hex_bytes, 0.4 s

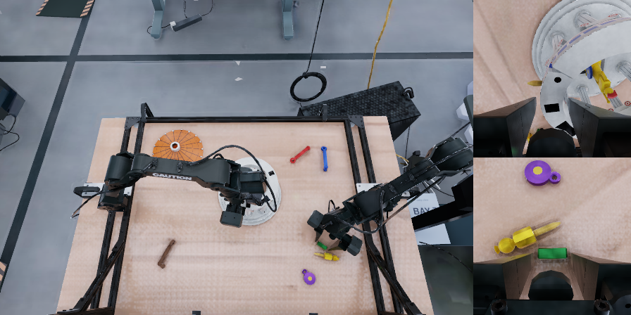R 276 1025 126, -31 86 -40, -80 0 60, 46. L -2 891 237, 25 97 -4, 24 -2 97, 37. Camera 1040, -2 91 41, 100 2 0

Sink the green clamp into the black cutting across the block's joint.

8088027FF800800800FE58CB7BC7827F47987C0871
